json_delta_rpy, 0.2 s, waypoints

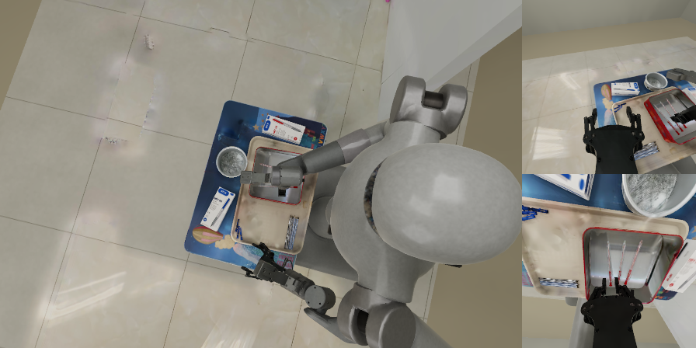R 218 -45 73, 0 0 -100, 24 -97 0, 20. L 252 215 218, 81 -13 -57, -16 -99 1, 70. Camera 265 95 1348, 3 -12 -99, -96 -27 1

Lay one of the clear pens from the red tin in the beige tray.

{"right": {"position": {"x": 0.2, "y": 0.1, "z": -0.1}, "rotation": {"roll": -0.1, "pitch": 0.0, "yaw": 0.0}}}
